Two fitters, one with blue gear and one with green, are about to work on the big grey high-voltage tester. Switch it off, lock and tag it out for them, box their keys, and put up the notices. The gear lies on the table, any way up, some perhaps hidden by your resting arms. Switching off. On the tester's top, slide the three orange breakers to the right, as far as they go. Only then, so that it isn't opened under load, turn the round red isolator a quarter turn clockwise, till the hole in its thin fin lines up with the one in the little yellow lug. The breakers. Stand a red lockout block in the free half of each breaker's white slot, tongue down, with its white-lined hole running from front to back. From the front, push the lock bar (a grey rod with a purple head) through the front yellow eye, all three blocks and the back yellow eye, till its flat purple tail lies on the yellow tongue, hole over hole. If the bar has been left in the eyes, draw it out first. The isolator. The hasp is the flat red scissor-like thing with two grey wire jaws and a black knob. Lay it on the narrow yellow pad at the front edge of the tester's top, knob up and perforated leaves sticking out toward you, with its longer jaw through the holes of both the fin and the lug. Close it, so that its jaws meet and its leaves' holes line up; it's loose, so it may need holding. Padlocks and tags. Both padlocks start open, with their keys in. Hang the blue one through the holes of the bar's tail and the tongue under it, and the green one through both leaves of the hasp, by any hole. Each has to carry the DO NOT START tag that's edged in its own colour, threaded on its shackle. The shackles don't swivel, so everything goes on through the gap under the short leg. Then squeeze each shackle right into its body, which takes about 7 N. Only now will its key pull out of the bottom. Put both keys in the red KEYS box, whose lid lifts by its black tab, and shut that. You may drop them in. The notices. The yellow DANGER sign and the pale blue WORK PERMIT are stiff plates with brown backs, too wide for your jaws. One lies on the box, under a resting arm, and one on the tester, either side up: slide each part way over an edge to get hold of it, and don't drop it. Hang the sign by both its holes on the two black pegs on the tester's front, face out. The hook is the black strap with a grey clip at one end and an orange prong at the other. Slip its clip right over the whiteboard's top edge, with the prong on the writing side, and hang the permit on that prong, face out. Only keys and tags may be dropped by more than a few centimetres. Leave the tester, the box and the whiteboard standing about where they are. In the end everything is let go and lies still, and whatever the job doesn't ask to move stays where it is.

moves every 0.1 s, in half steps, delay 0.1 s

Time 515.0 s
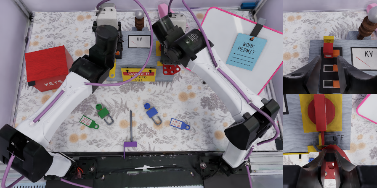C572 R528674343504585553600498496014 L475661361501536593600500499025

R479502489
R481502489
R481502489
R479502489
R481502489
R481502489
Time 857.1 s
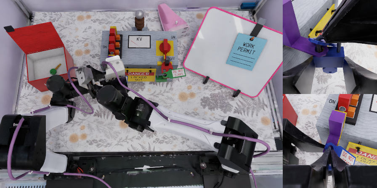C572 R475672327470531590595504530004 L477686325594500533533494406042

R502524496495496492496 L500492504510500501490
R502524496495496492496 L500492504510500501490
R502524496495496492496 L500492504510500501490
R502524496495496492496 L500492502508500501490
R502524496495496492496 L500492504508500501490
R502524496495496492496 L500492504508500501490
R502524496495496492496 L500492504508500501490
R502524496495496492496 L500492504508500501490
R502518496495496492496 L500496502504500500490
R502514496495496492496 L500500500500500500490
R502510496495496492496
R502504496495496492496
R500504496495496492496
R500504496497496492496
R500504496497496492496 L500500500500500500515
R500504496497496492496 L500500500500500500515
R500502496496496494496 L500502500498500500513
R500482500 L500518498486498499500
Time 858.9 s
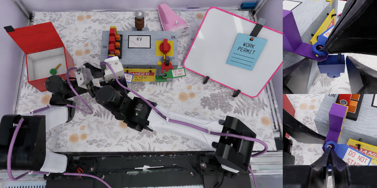C572 R475675326471535589595501531004 L477683325595498533533501405055

R500482500 L502522496484498501500
R500482502 L502522496484498501500
R500484500 L502522494484500501500
R500484500 L502528494486500503500
R500484500 L500536494486500507500
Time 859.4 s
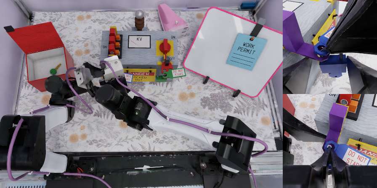C572 R475675326470536588595500532004 L477683326594498533533501406056

R500484500 L500544496485500509500
R500484500 L500550496483500511500
R500484500 L498556494483500513500
R500486500 L498562494481500515500
R500486500 L496560494481498513500
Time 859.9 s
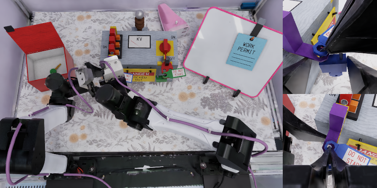C572 R475675326470536588595500532004 L477684326595502532532504405056

R500486502 L494564494479498511500
R500486502 L492566494477496511500
R500486500 L490566493477496511500
R500486500 L488570493475494512500
R498488500 L488572493473494512500
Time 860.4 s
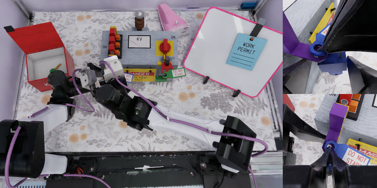C572 R475675326470537588595499533004 L478686326595505530530508405057

R498488500 L488570493473494510500
R498488502 L488564493473494508500
R498488502 L487560491474492506500
R498488502 L489556491474494504500
R498488502 L489554491474494504500
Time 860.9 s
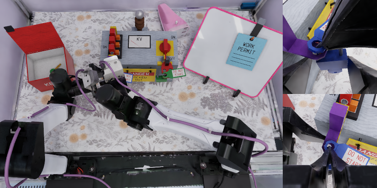C572 R476675326470537588594499533004 L478688326595508530530508405057

R498488502 L489554491474494504500
R498488502 L491550489476494504500
R498488502 L493544490478496503500
R498490502 L495532488482498501500
R498492502 L497522488486500499500
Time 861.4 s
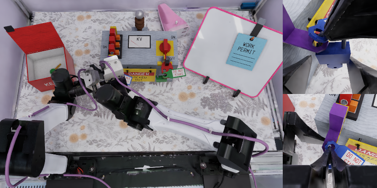C572 R476675326470537588594499533004 L477694326594513533533502406056

R498492502 L497512488492502497500
R498494502 L499506488
R498496502 L503502490
R498496502 L507496490
R498496502 L506492494
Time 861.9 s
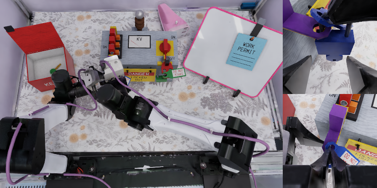C572 R476674326470536588594500533004 L476696326593515534534498406056

R498496502 L506492494
R498496502 L506492494
R498496502 L506494494
R498496502 L504496496
hold
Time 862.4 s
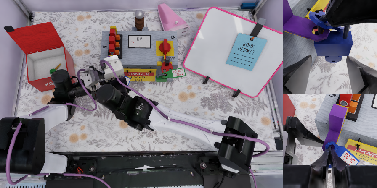C572 R476674326469536588594500533004 L476695325593514533533499406056

hold
hold
hold
hold
hold
hold
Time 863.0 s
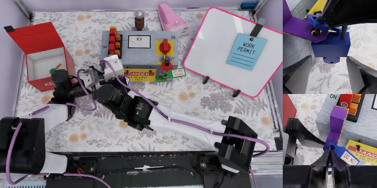C572 R475674326469535588594501533004 L476695325594513532533499405056

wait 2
L500502500500498502460
L500500500500498502460
L500500500500498502469
L498500500500498502490
L500500500500498502490
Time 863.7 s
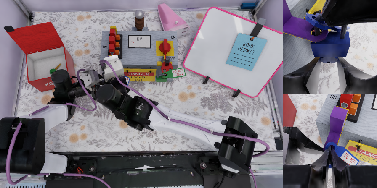C572 R475674326469535588594501533004 L476695325594513532532498405025

L500500500500498502490
L500508502
L500514502
L500518502
L500524502
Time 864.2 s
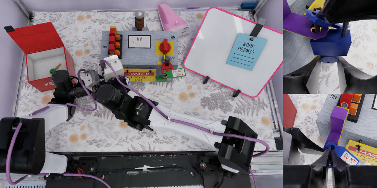C572 R475674326469535588594501533004 L476696325593514533534497406025

L500526504
L500528504
L502522504506502498490
L502520506508502499490
L502512506508502499490
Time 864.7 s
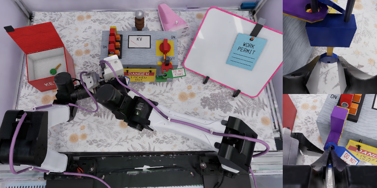C572 R475674326469535588594501533004 L476703324593516533534495406025

L502510506510502499490
L502508506510502499490
L500510506508502499490
L500506506508502499490
L500498506508502499490
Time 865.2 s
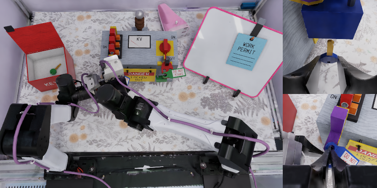C572 R475673326469535588594501533004 L476705324593515533534495406025

L500496504508502499490
L500496504506502498490
L500496504506502498490
L500496504506502498490
L500496504
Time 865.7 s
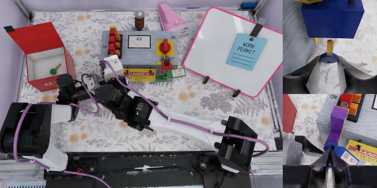C572 R475673326469535588594501533004 L476705325593515533534497406025

hold
L502496500
L502496498
hold
hold
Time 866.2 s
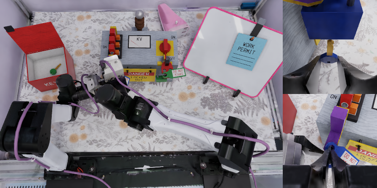C572 R475673326469535588594501533004 L476705325594514533533499406025

hold
hold
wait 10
R500502500500500498523
R500502500500500498523
R500502500500500500521
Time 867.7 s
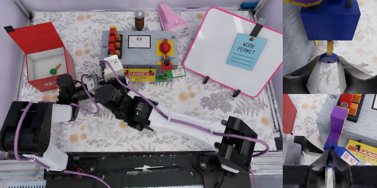C572 R475673326469535588595501533025 L476705325594514532533499405025

hold
hold
hold
hold
R503490492 L482500495
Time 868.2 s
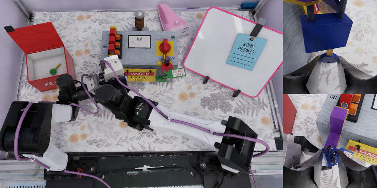C572 R475673326469535588595501533026 L476705325594514532533498405025

R505478484 L467500490
R510462475 L445500480
R512444465 L430498471
R512438463 L439472486512500503490
R512440467 L452452505518500505490
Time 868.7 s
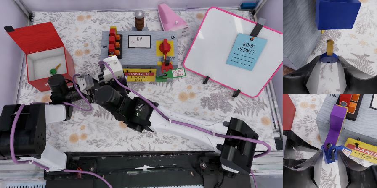C572 R476670323469536588594499533026 L466705325592514536537497407025

R514456477 L469444518520498507490
R513476485 L470434536521496509490
R509488487 L463430546523492510490
R507490488 L457428551523486512490
R505488488 L447432553519482511490
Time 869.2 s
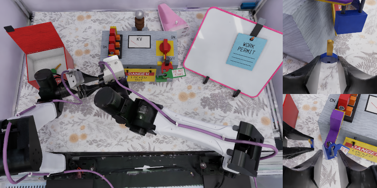C572 R477666321470535588594499533026 L459694330590513541540509409025

R503486490 L440436556513478513490
R503486490 L432440560509474513490
R503486490 L445456547507478512490
R502486494 L439466540501476512490
R502492498 L431470540497472512490
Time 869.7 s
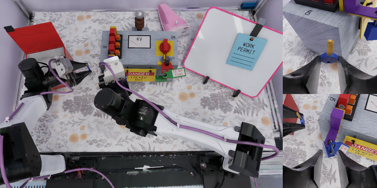C572 R477665320469536588594500533026 L451685339585515551549515414025

L417464547495466514490
R500504502 L429468540499472514490
R498504502 L426476531495472514490
R498504502 L420484527489470513490
R498504500 L412482528489468513490
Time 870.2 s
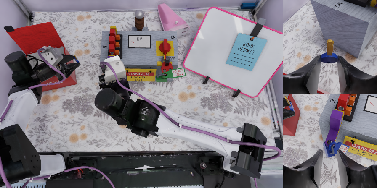C572 R477663320469535588595501533026 L437681345574522563562513423025

R498506500 L402492524483466513490
R500506500 L401510514475464512490
R500506500 L415522507475470508490
R500506500 L422532499471472508490
R500506500 L430534494474476506490
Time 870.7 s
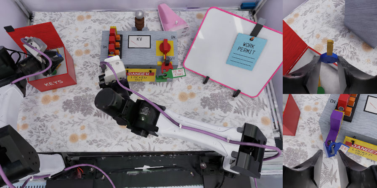C572 R477663320469535588595501533026 L421680348560533573575508435025

R500506500 L434530494476478506490
R500506500 L442522494481482509490
R500506500 L452520495484484507490
R500506500 L460516495486488507490
R500506500 L464514496488490507490
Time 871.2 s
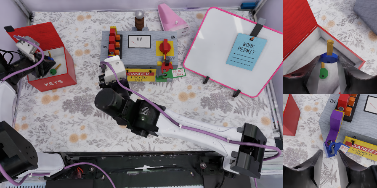C572 R477663320469535588595501533026 L413684346552543574582500442025

R500506500 L464510498492490507490
R500506500 L468508498492492507490
R500506500 L474506500495494508490
R500506500 L474504502495494508490
R500506500 L472506500496494506490
